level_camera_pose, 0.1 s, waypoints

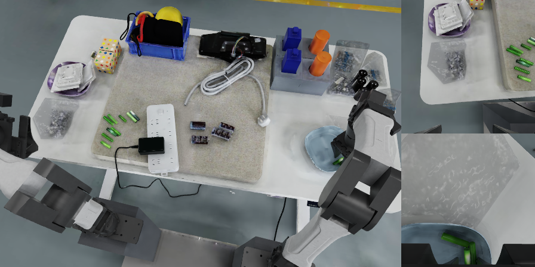R 422 854 310, 32 95 -3, 44 -18 -88, 27. L -456 700 290, 14 83 55, 97 -1 -23, 73. Camera 873, 0 91 42, 100 0 0
R606713327532595497544482412027 L386675323514583555597499477073

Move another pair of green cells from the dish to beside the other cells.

R605715328532595496544481412027 L386675322514583555597498477073
